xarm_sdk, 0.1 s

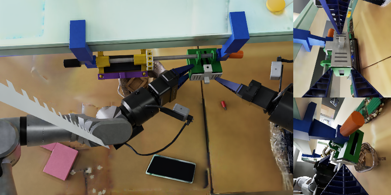R 458 -208 318, 61 74 -28, 9 -41 -91, 0. L 489 -131 302, 56 -82 -12, -26 -3 -97, 38. Camera 253 2 924, 24 0 -97, 0 -100 0
right.set_servo_cartesian([457.5, -208.1, 317.5, -107.0, -18.6, -33.7])
right.set_gripper_position(0)
left.set_servo_cartesian([489.4, -130.9, 302.1, -97.2, -13.3, -144.1])
left.set_gripper_position(313)

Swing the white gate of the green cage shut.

right.set_servo_cartesian([463.1, -208.8, 314.4, -107.2, -18.5, -33.7])
left.set_servo_cartesian([489.7, -130.7, 302.2, -97.1, -13.3, -144.2])
left.set_gripper_position(257)
